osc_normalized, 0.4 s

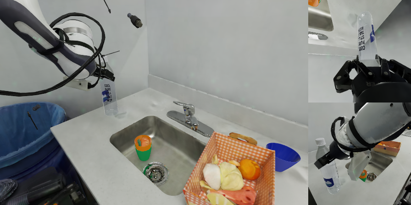R 537 347 344, 73 25 -64, -32 95 1, 66. Camera 193 -345 614, 60 64 -49, 72 -69 -3

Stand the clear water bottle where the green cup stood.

[-0.034, -0.010, -0.052, -0.003, -0.005, 0.007, 0.41]
